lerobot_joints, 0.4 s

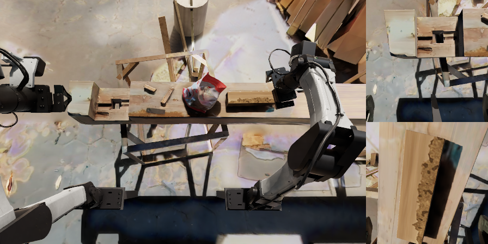R joints -12 108 92 -63 -2 66, 392 -377 132, 19 -1 -98, -96 -21 -19, 98. L joints 13 78 98 -84 6 12, 275 347 311, 45 1 -89, 0 -100 -1, 98. Camera 38 -22 812, 32 -1 -95, 1 -100 1
{"right_j1.pos": -11.8, "right_j2.pos": 108.0, "right_j3.pos": 92.1, "right_j4.pos": -63.2, "right_j5.pos": -1.7, "right_j6.pos": 66.0, "right_grip.pos": 100, "left_j1.pos": 13.4, "left_j2.pos": 77.5, "left_j3.pos": 98.1, "left_j4.pos": -84.2, "left_j5.pos": 5.6, "left_j6.pos": 11.8, "left_grip.pos": 100}

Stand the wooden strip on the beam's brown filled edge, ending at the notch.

{"right_j1.pos": -12.0, "right_j2.pos": 111.3, "right_j3.pos": 93.3, "right_j4.pos": -61.5, "right_j5.pos": -2.7, "right_j6.pos": 73.0, "right_grip.pos": 100, "left_j1.pos": 13.4, "left_j2.pos": 77.5, "left_j3.pos": 98.1, "left_j4.pos": -84.2, "left_j5.pos": 5.6, "left_j6.pos": 11.8, "left_grip.pos": 100}
